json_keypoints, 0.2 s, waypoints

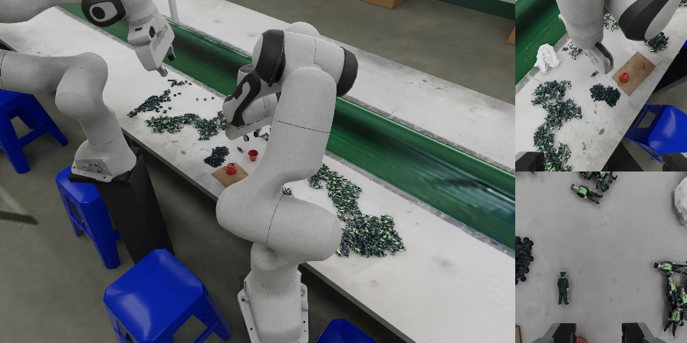R 395 67 67, 0 1 -100, 97 -25 0, 30. L 212 237 376, 17 -20 -96, -80 -60 -1, 78. Camera -339 -629 941, 51 46 -73, 67 -74 -1
{"right": {"points": [395.0, 65.4, 186.5, 370.8, 73.1, 66.6, 419.4, 60.6, 66.5]}, "left": {"points": [191.9, 261.4, 492.2, 172.8, 207.8, 375.9, 251.0, 266.4, 377.0]}}

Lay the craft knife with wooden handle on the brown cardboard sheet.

{"right": {"points": [426.6, 29.2, 187.4, 401.0, 36.2, 67.6, 449.8, 21.9, 67.1]}, "left": {"points": [191.0, 261.5, 491.8, 172.3, 207.4, 375.5, 250.0, 266.7, 376.6]}}
